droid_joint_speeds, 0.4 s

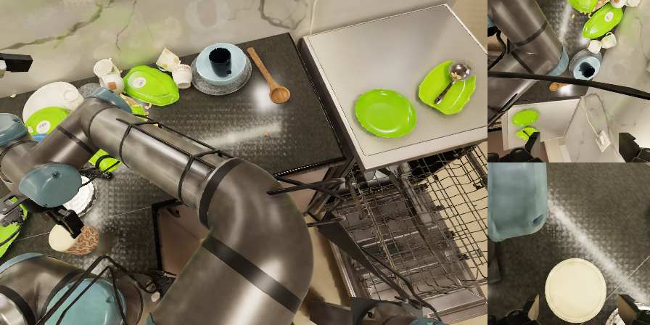R joints 152 -42 57 -102 -68 82, 161 493 111, -35 13 -93, 35 94 0, 88. L joints 78 -132 105 -107 -105 45, 320 302 560, 61 -39 -69, 76 55 36, 88. Camera 77 -10 771, 41 10 -91, 11 -99 -6

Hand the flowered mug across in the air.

[0.04, 0.06, 0.09, -0.16, 0.00, 0.04, 0.00, 0.00, 0.00, 0.00, 0.00, 0.00, 0.00, 0.00]
